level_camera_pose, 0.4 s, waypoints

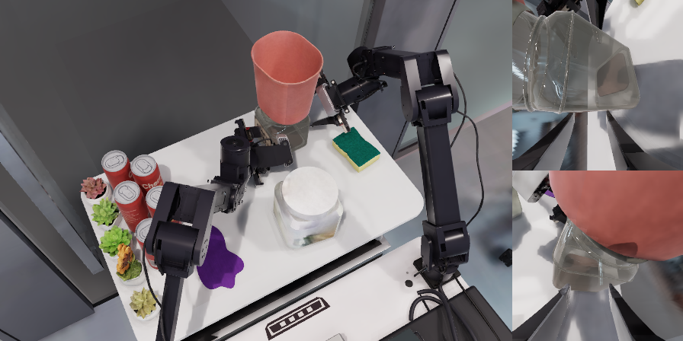R 120 974 773, -87 46 -20, -43 -46 78, 51. L 5 982 705, 30 40 87, 24 85 -47, 49. Camera 1035, 0 85 53, 100 0 0
R530744443413546480457454578051 L501745426530540587524585453049

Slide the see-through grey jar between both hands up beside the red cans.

R518744433411538474457453577051 L496743419534538586523586454048
